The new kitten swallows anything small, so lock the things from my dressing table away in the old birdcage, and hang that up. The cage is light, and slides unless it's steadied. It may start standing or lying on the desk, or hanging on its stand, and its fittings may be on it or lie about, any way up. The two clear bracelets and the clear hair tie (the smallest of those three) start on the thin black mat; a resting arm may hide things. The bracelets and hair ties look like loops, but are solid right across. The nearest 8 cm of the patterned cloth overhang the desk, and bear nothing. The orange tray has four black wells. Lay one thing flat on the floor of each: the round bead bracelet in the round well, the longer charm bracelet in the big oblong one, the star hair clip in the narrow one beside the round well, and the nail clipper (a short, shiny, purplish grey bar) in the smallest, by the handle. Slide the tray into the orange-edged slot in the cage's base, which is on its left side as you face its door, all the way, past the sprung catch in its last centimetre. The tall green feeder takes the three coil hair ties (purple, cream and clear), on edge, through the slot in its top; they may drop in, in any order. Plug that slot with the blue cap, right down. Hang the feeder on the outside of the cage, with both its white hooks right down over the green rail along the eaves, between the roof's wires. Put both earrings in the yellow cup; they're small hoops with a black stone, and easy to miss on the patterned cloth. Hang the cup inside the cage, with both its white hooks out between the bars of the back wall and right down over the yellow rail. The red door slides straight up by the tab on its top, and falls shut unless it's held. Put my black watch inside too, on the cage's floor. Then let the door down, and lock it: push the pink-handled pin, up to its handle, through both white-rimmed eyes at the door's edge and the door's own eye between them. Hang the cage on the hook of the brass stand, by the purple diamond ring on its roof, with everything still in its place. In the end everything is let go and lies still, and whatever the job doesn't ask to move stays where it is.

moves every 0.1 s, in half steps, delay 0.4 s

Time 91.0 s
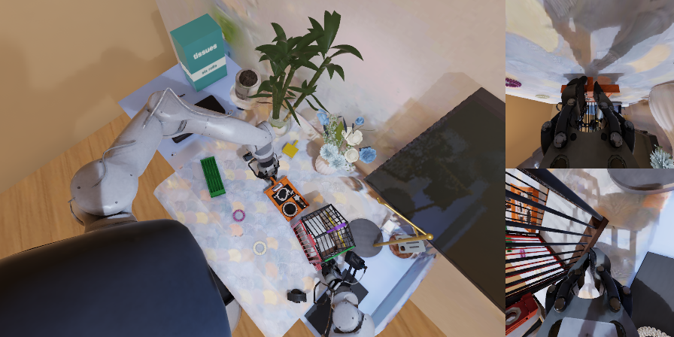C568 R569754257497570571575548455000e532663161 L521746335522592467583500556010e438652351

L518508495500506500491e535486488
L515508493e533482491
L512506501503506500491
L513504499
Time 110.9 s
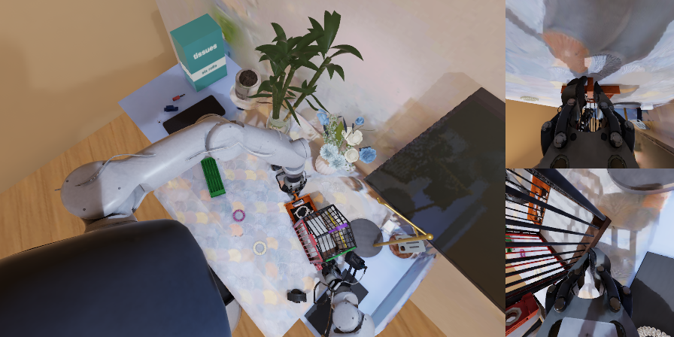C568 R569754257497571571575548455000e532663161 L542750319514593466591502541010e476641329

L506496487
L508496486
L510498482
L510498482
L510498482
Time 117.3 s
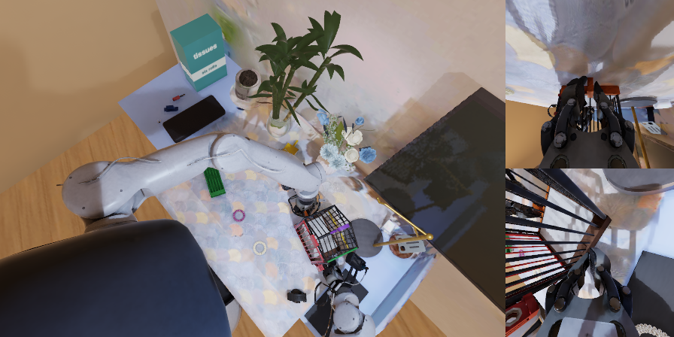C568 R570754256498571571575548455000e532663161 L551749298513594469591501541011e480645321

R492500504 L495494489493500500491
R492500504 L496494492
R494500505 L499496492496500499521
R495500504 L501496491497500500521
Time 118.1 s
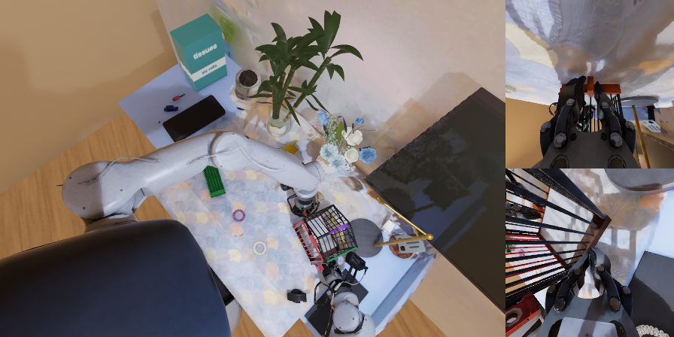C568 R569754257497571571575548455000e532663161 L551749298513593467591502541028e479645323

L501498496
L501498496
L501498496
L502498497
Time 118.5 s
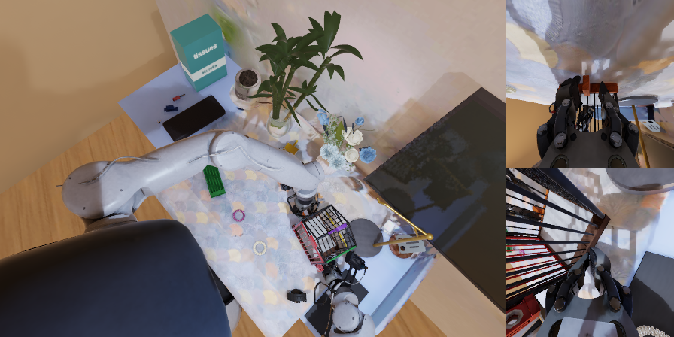C568 R569754257497571571575548455000e532663161 L551749298513593467591502541030e479645323

L502498497
L502498497
L502498497
L502498497
L502498497
R503484475 L492476519
R510466448 L483452542
R525458430 L469454561503500500540
R534462424 L456468562504500501540
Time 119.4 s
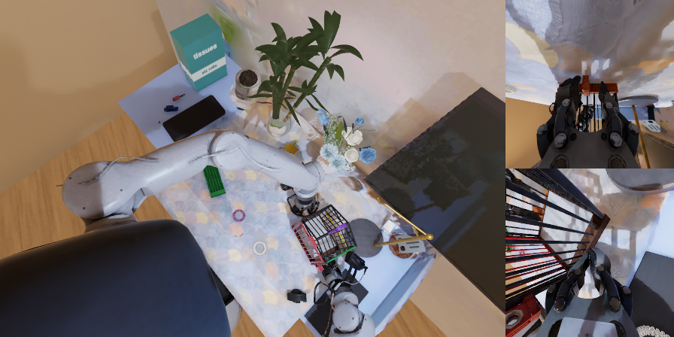C568 R569754257497571571575548455000e532662160 L551749298513593467591502541030e478643325

R530466433 L452482552505500503540
R530470440495502497540 L447490548506500502527
R529472442491500496540 L436498546504502501516
R527472443490500498540 L428504547505502503506e447484548
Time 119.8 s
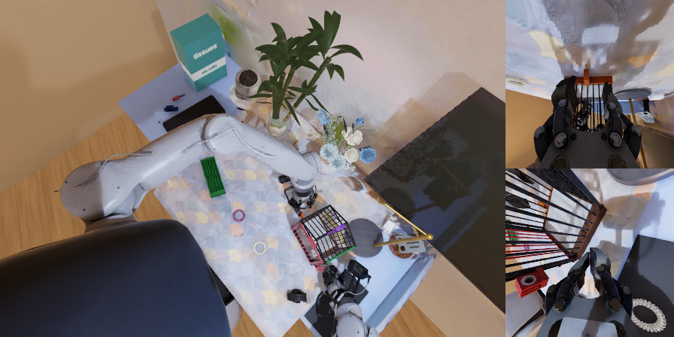C568 R569748247495570571576549457000e532658152 L545740305514593465592502540063e474636332

R524482458494502498540e492492477 L451504534e463492532
R519490477490498498529e497498493 L455500529
R513498485482496497515 L443500536504500501500
R515496489478494497500 L430504548
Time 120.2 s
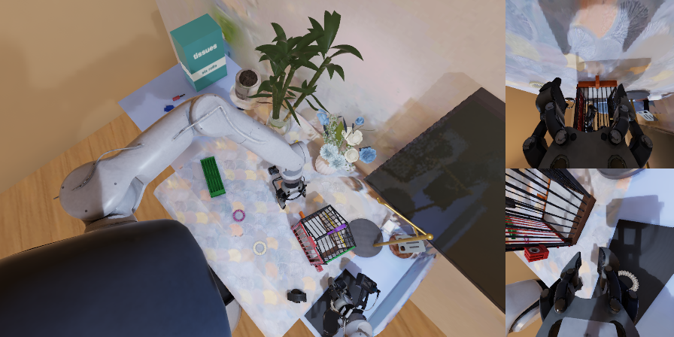C568 R572743236494574567577546456043e531654146 L533739313512594467592502539090e466631341

R513492495485496497500 L451504532
R513494495488496496500 L451502532504500501500
R512498489481494496500 L440500536
R514496490478494497500 L428504547505500503500
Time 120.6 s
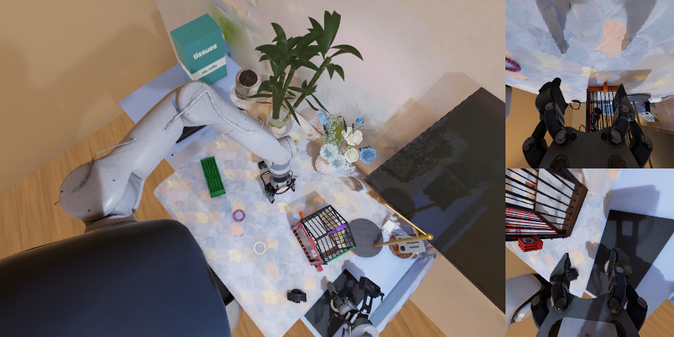C568 R573742232492580560578542454071e531653145 L525738317512594468592501539090e459629347

R513494495487496498500 L450504533
R515496493487496498500 L452502530
R514500488481494496500 L439502535504500501500
R513496492479494495500 L427504544
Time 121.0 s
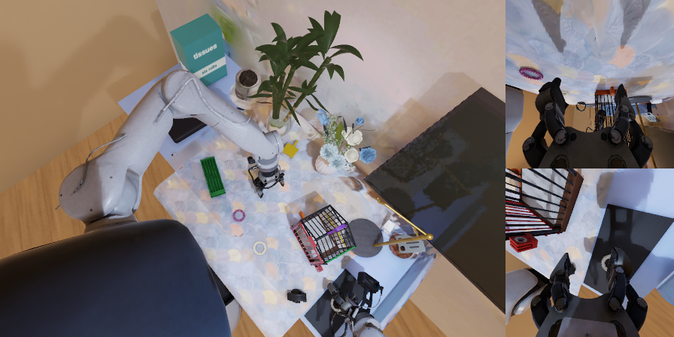C568 R573742231490587549581535453071e533652149 L514738322512594470592501538090e451626351

R512496494487496498500 L449502530
R512496494487496498500 L451502532503500502500
R514498488480494498500 L439502535
R513496492478492497500 L427504542505500503500
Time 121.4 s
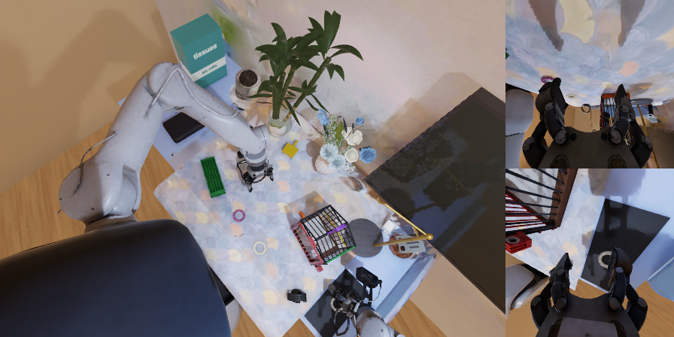C568 R574742229489593535584528453071e535650154 L502738329511595471593500537090e441624355

R512494496486496495500 L448504529
R511496495488498496500 L449502528
R512498489482496497500 L437500534503500502500
R514496490478492497500 L425504540
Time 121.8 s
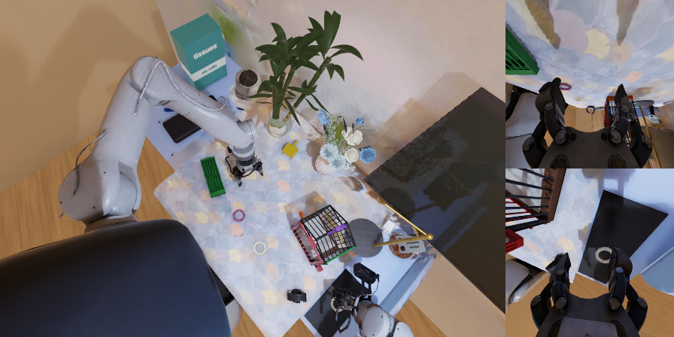C568 R575742228487597522586522455071e537649159 L492738335511596473593500537090e431623357

R513494495485496497500 L450502526
R511496495485496497500 L449502528503500502500
R511498488480494498500 L440502534
R513496492480494498500 L426504539503500502500
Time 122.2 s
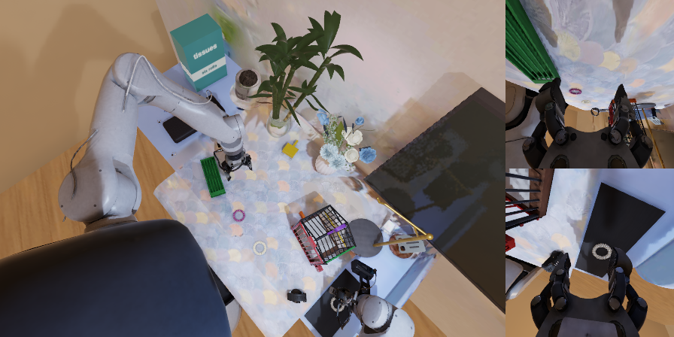C568 R575742226487598512588517456071e538648164 L483738339510596474593500536090e422623358

R512496496488496496500 L450504526
R511496495488496496500 L451502524
R511496488482494497500 L441500529503500502500
R510496492481494496500e502484546 L435504533
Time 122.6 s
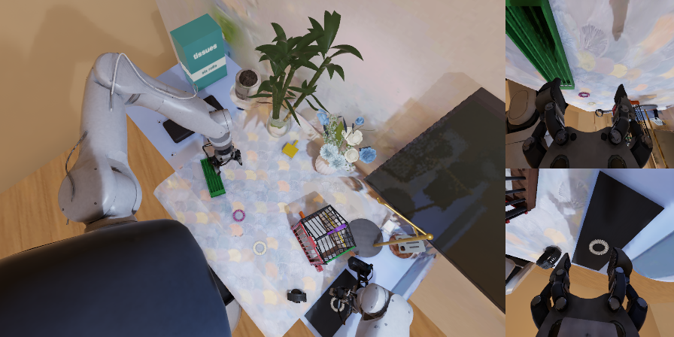C568 R576741225488599496591510459071e539647172 L471737346509597476594500534090e409623357

R511496495485496497500e503482541 L451502524
R513494495488496496500 L458504522502498501500
R512494494490498498500 L465504519
R511496495491500499500 L471502517503500502500
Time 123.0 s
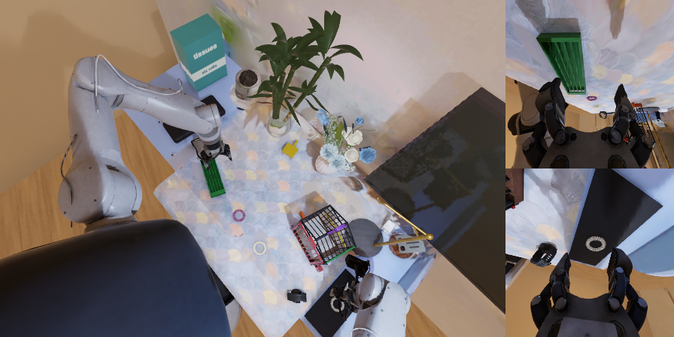C568 R576741224488598487592506462071e540647178 L462737350509597477594500534090e400625355

R511498495494500498500 L477502516
R506500495495500497500e500484517 L480502511
R506498495494500498500e502480518 L480502511
R512494494495498497500 L482502512
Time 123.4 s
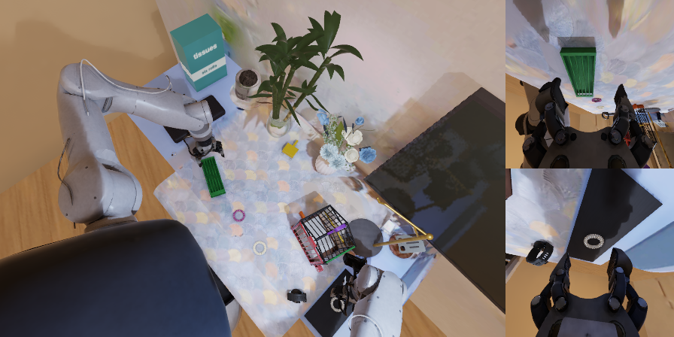C568 R577740223490597477594502465071e540645184 L454737354508597478594500534090e391627353

R512494496497500498500 L483502510
R508496496 L481504509
R507496497497500498500 L484504509
R504498498e501486513 L487504508
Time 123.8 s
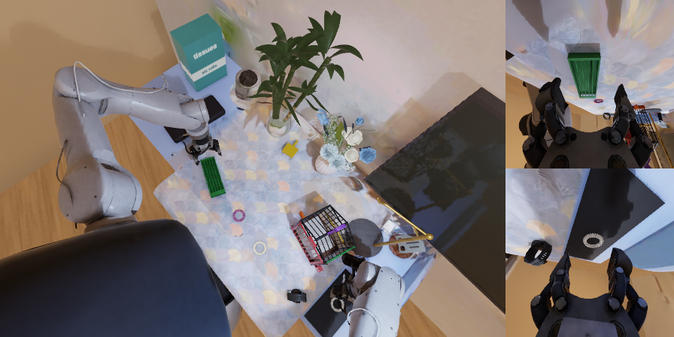C568 R577741223490596474594501467071e539644188 L452737355508597478594500534090e389628351

R504498498e499486512 L489504505
R507496497 L490504503
L492504501
L493504503
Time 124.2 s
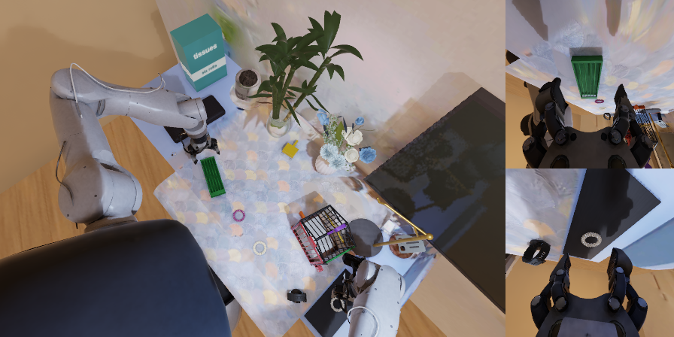C568 R577741223490596473594500466071e539643189 L450737356508597478594500534090e387629350

L493504503
L493504503
L494502501
L496502499
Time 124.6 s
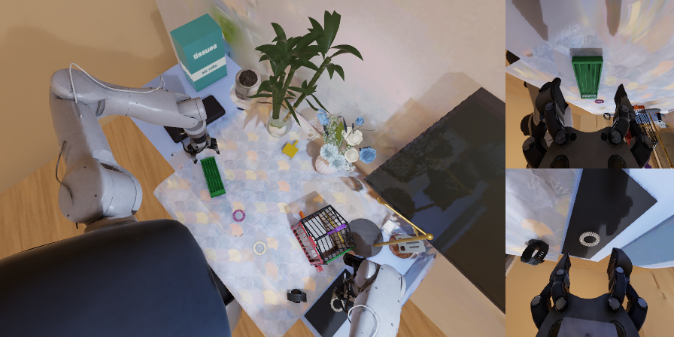C568 R578740222491596472594499467071e539642190 L450737357508597478594500534090e387629350

hold
hold
hold
hold
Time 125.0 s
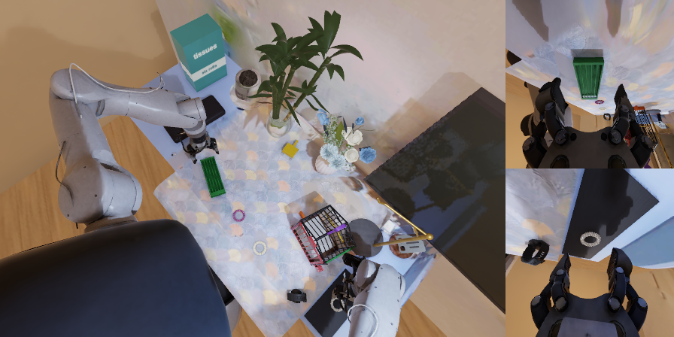C568 R578740222491596472594499467071e539642190 L449737357508597478594500534090e387629350

R497518490
R495534482
R495528479
R495526482
R498526486
R494528484
R497518490
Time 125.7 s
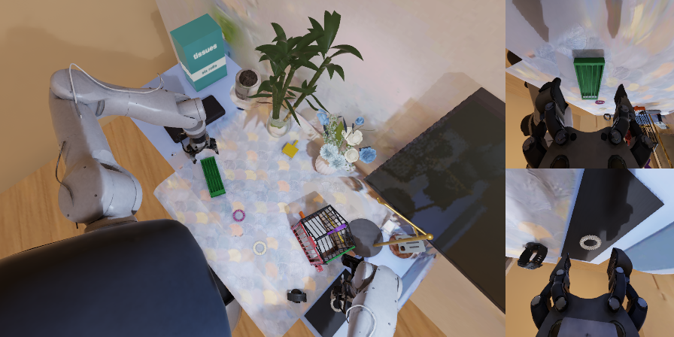C568 R578744221491596472594499467071e539643190 L449737357508597478594500534090e387629350

R499514492e499498509
R499514492e499496509
R501512491
R499512494
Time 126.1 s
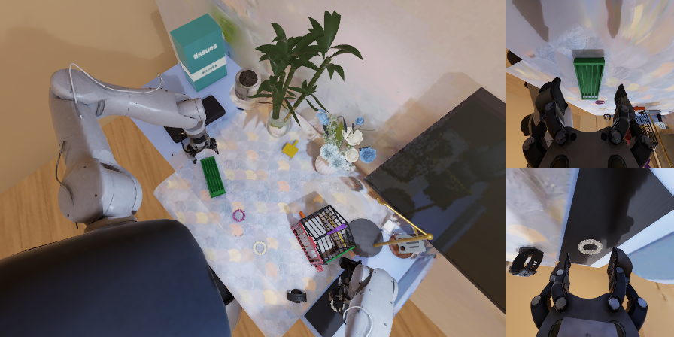C568 R577748219491596472594499467071e539646190 L449737357508597478594500534090e387629350

R496516495
R496516495
R498510496
R498506496500500500460
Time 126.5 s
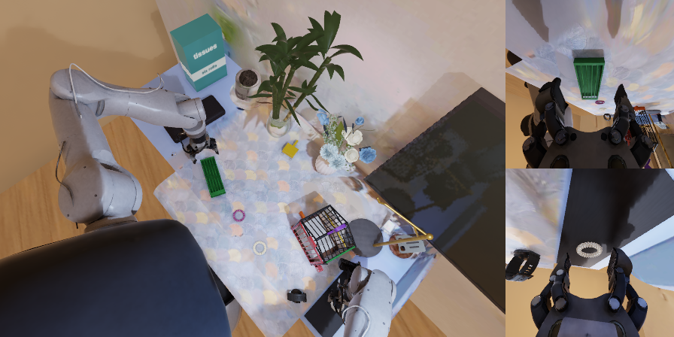C568 R577751218491596472594499467071e538646191 L449737357508597478594500534090e387629350

R500504497500500500460
R498502496500500500473
R499502494500502500488
R501502496500502500488
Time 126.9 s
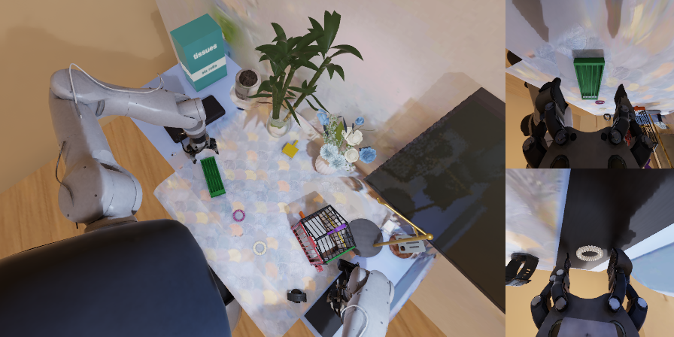C568 R577753218491596472594499467065e538647191 L449737357508597478594500534090e387629350

R501502496500500500488
R498502499
hold
hold
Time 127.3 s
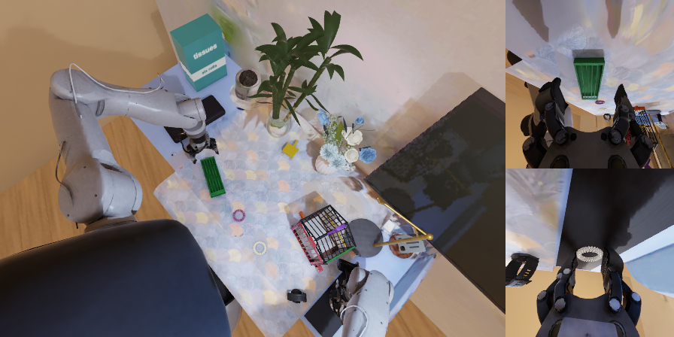C568 R576753218491596473594499467044e538647190 L449737357508597478594500534090e387629350

hold
R495472497 L502516497
R493442495502498501490 L502534494
R501444498 L497528493
R487448494513496502490 L495524494
R468444487521492505490 L501528496
R466434479523492506490 L497532493502502501500
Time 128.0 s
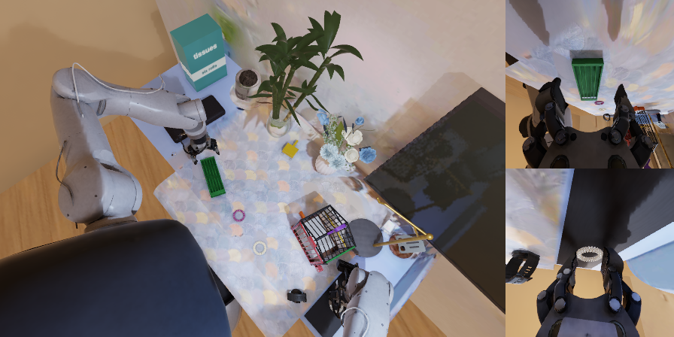C568 R575748217491596472595500468044e539643187 L450740356509597478594499534090e389628352

R482456487513496502490 L496520495
R479458492514492500490 L496520495
R465448495519484501490 L501528496
R465444490520484502490 L497532493
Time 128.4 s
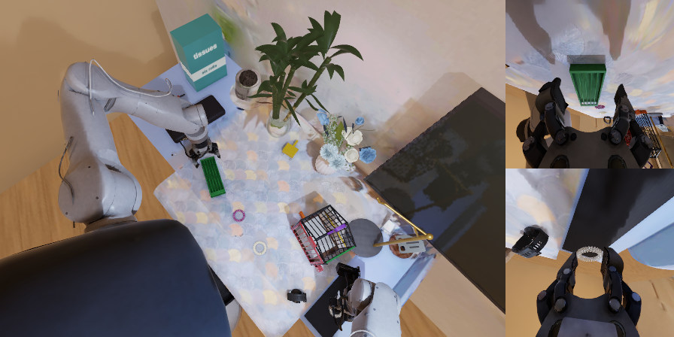C568 R571740215489598481596505472044e541634176 L450745355509597479594499534090e395627354

R463444494520482499490 L496518495500500503462
R456444496521478495490 L496506499500500503462
R464456499517482497490 L500500500500500500474
R461460504515478496490 L500500500500500500485
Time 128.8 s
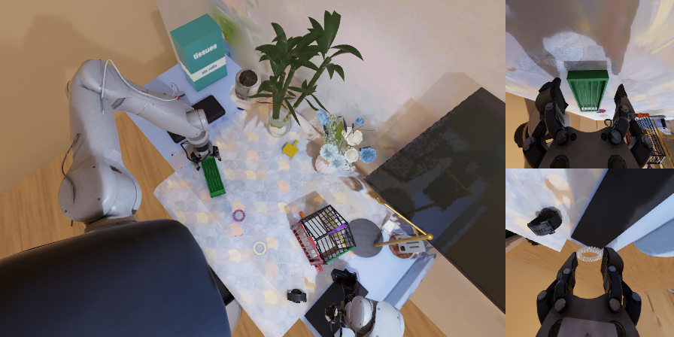C568 R564729213489599493598510482044e539626161 L450751354509597479594499534090e401626356

R453458511516470491490 L500500500500500500485
R449462520512466489490 L500500500500500500485
R454472527511466488490
R456486538508464486490e502502501
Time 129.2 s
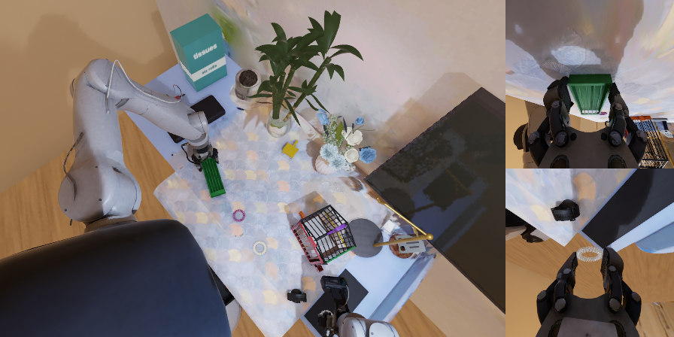C568 R557721213491600502600509496044e536622150 L450752353508598479594500534068e403626356

R459494545503464485490e511506520
R459508552499462487490
R463516557496462488490
R465524561494462488490
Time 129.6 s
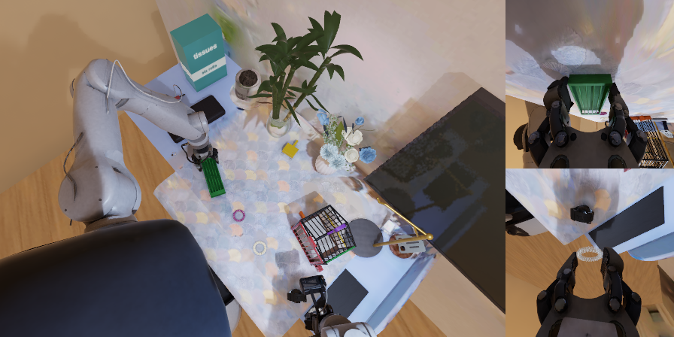C568 R548715218498600509598500521044e533619145 L450752353508598479594500534068e403626356

R467528565494464488490
R477518543496476492490
R480522542495478494490
R482530553492474490490e512526577
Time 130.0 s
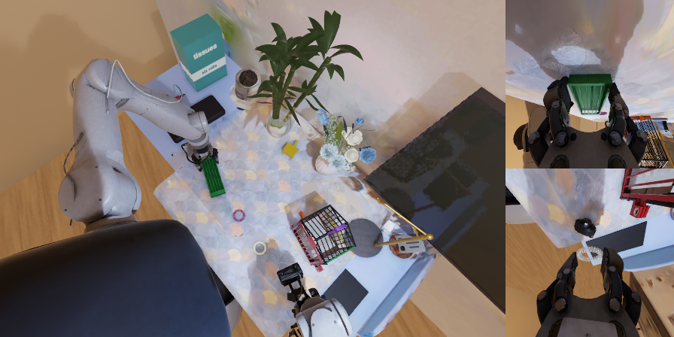C568 R541717228506599508589491545044e537620153 L450752353508598479594500534068e403626356

R481526548493476493490e509526567
R478530548493478495490
R485536556491474491490
R482534553490476493490
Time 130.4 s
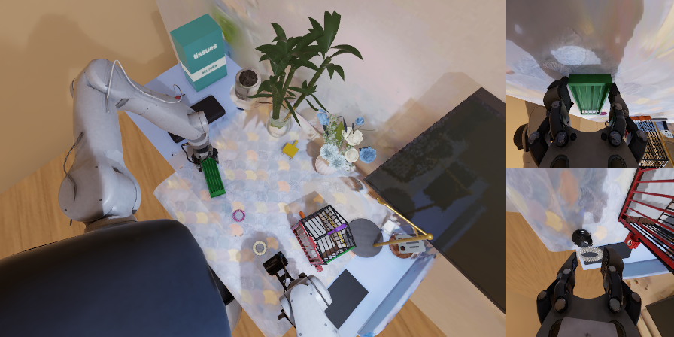C568 R537722238512599506578487561044e540622167 L450752353508598479594500534068e403626356

R482536553490478493490
R485540556490476493490
R484540555490476493490
R485542556489478495490e476544573
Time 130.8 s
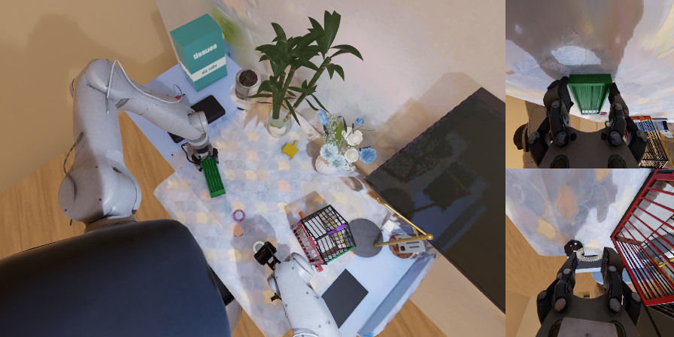C568 R534729250516599502565488575044e541627185 L450752353508598479594500534068e403626356

R485544556487478494490e471548573
R484540555491480496490
R485530543492484497490
R491526533495490497490
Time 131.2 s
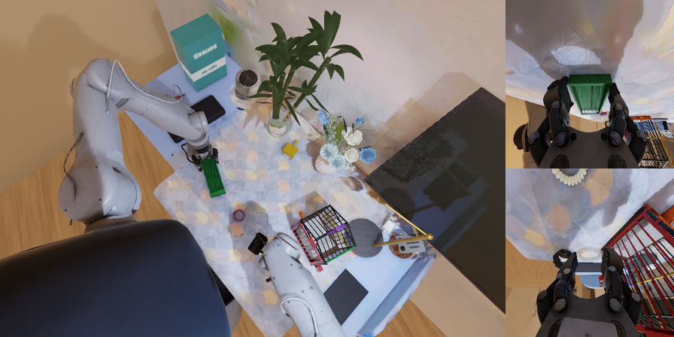C568 R532737261521598497551492586044e537633199 L450752353508598479594500534068e403626356

R493522527495490497490
R494518523495492497490
R493514520497494498490
R496512517498494499490
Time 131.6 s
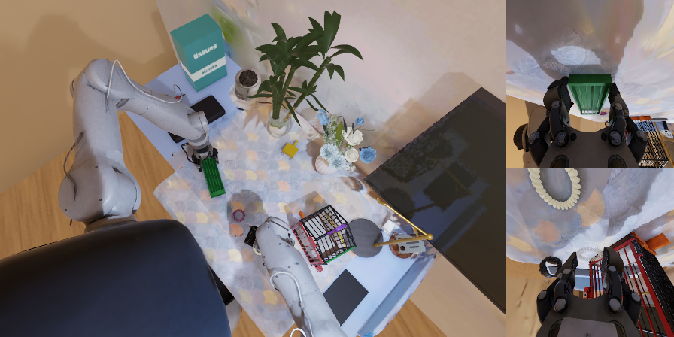C568 R530743269524597494542495591044e533639209 L450752353508598479594500534068e403626356

R495510514497494500490
R496508512
R496508512498496499490
R496510512497496498490
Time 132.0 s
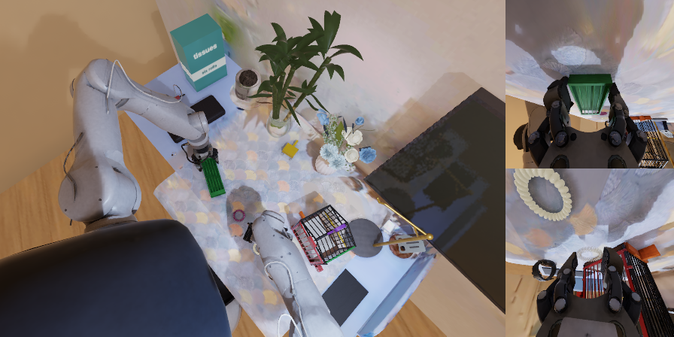C568 R529747273526596493537497593044e529642215 L450752353508598479594500534068e403626356

R495508511
R495504507
hold
hold
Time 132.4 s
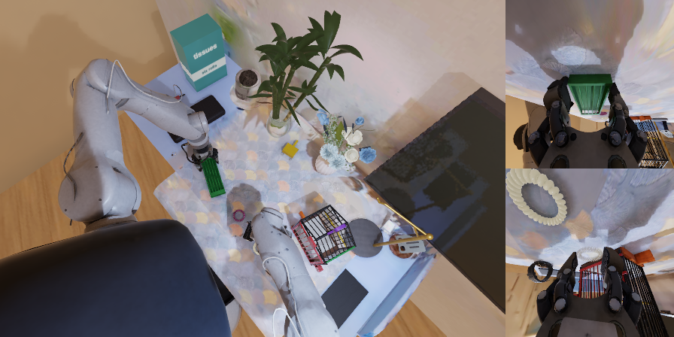C568 R529748275527596492535499594044e527644217 L450752353508598479594500534068e403626356

hold
R499514502 L500484500
R499526502500498500490 L500470500
R498530499 L507468500
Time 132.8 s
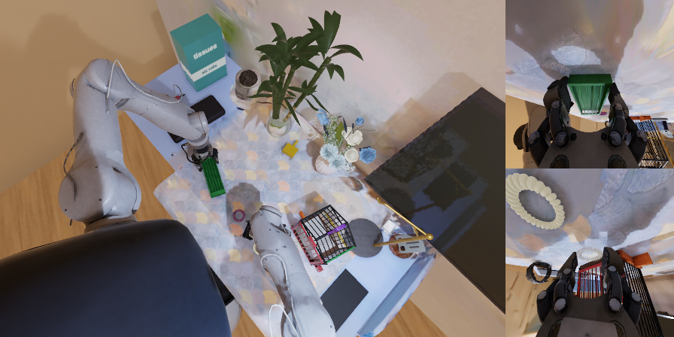C568 R528749276527596491534499594044e526645218 L450752353508598479594500534068e402626356

R498518499 L512480501
R497506500 L509484501
L503482502
L506482502
L508484503
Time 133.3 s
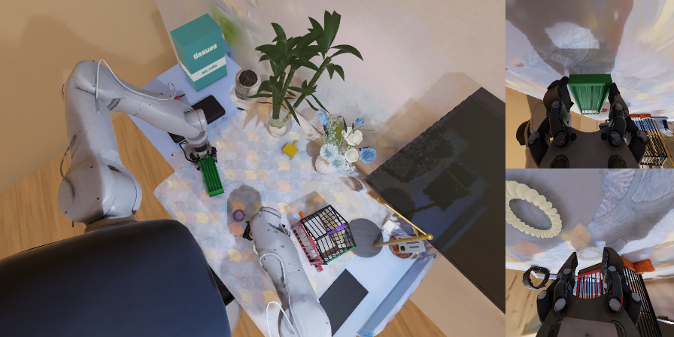C568 R528753276527596491534499594044e525647219 L449747353507598479594500534068e397626355

Re502510494 L506484502
Re502510494 L506484502
L506484502
R503500500500500500514 L506490502
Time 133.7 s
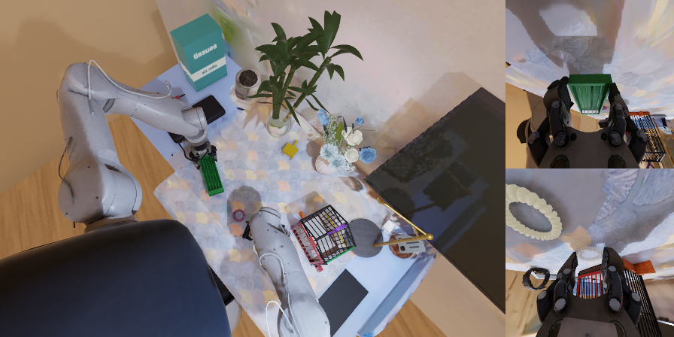C568 R528754276527596491533499594044e525648219 L449744353507598479594500534068e393627353

R503500500500500500514 L504496501
R503500500500500500510 L504498501
L504498501
L504498501
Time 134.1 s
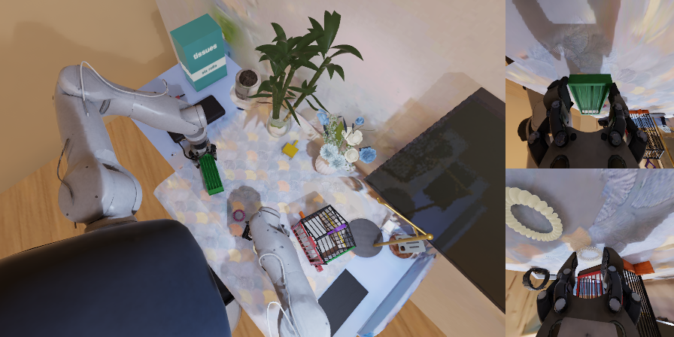C568 R528754276527596491533499594045e525649219 L449742353507598479594500534068e390628352

L504498501
L504498501
hold
hold
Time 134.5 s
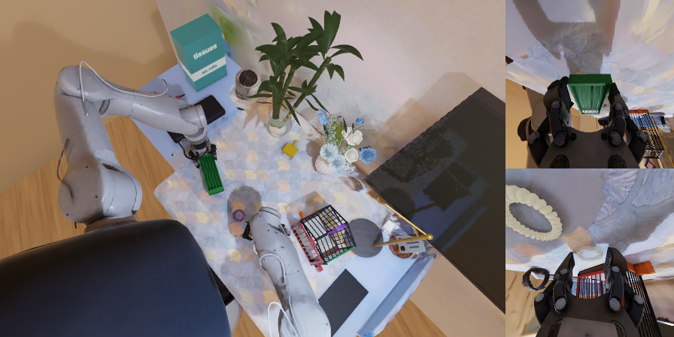C568 R528754276527596491533499594056e525649218 L450742353508598479594500534068e390628352

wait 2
R494470501 L515498481496510502490
R489440502 L529496462493518507490
R491448509 L521498466494516505490
R491448509 L518500464494516505490
R485436504 L524500456491520509490
R484430509 L530496453491522509490
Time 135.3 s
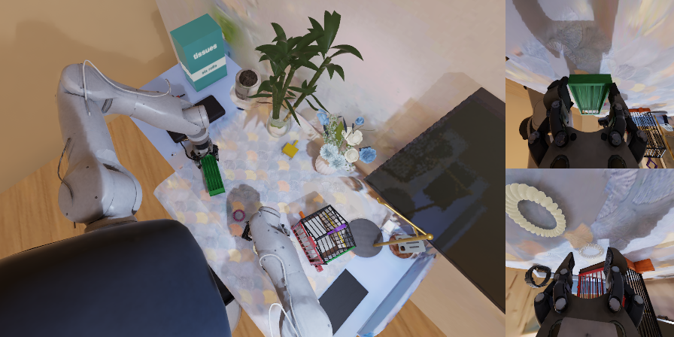C568 R527750276527596491533500594056e526647218 L453741351506597477595501530068e394627353

R483432507503496500534 L530496457494522508490
R478430507502492501534 L528498456493522510490
R475428507503490502522e502432501 L532498454491522509490
R488454506502494501505e497444505 L518500474495512507490
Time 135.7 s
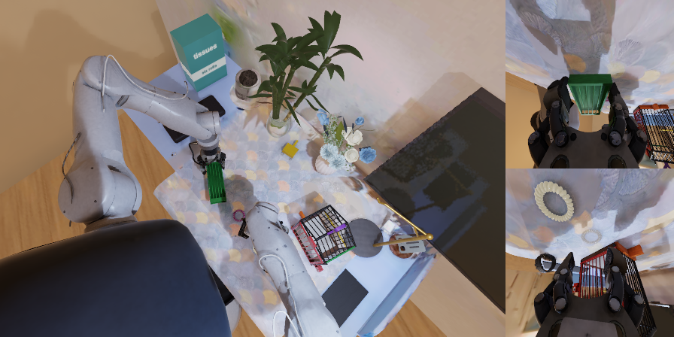C568 R524737277527596491533500594056e528638217 L459740342498596471599507515068e408624357

R489462505500484503500 L520498468495514507490
R476462503503474507500 L529496455491522509490e593484489
R478464504504478508500 L533494457493522507490e594480485
R481470503504478508500 L530498465496522509490
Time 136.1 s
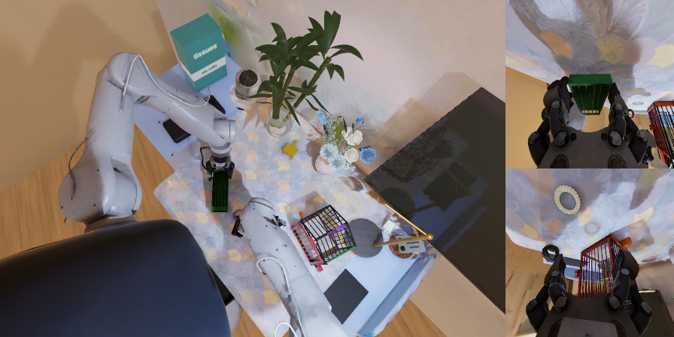C568 R520725278526596494529499596090e529629217 L466739334489594468599512501068e423622358

R478472504503474510500e506470485 L533498452493524510490
R482478502503478510500e502470490 L530498457493520507490
R487482501504478505500 L531498459493520507490e581494464
R484486499503474507500 L535498454491524509490e595494452
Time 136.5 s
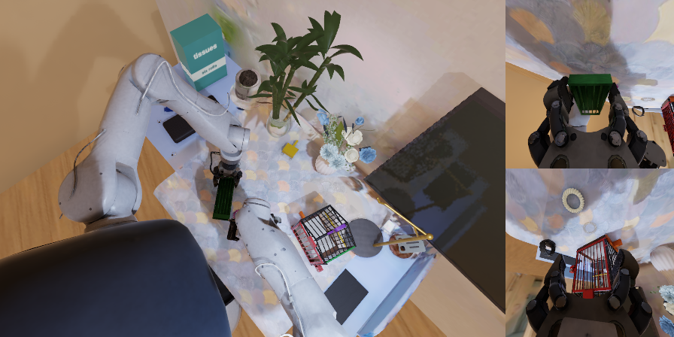C568 R516719279522598498514498599090e530624215 L471738327481592465598516488068e436620356

R481488499501478508500 L531496463494522508490
R481494499503478510500e502484490 L530498465494522508490
R477496501503474510500e502484490 L536498452493524510490
R488494496501478506500 L535498456494520505490e568504445
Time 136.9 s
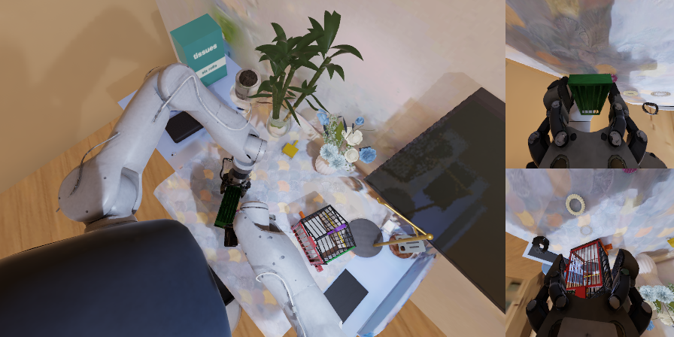C568 R511715280516599504496496600090e531620212 L479737317470588463594520472068e452620350

R481496499501476508500 L532498461494520505490e564504440
R473500500504468512500e492464501 L531498463496522509490
R476502500502464511500 L523500474497514505490
R477504498500464510500 L505504493
